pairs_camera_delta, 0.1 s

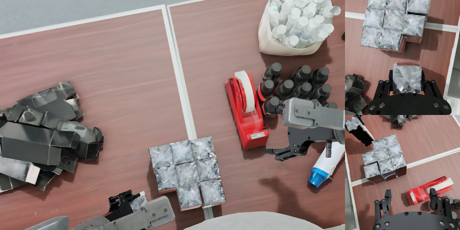R 189 30 1038, -70 6 71, 11 -98 19, 68. L -68 184 1090, 40 -12 91, 36 93 -4, 42. Camera 1253, 0 -21 -98

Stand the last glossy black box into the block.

R: position x=+7 y=-9 z=-3 rotation rx=-0.2 ry=+0.3 rz=+0.8 grip=+1 | L: position x=+14 y=+17 z=+7 rotation rx=+0.0 ry=+1.3 rz=+3.6 grip=-42
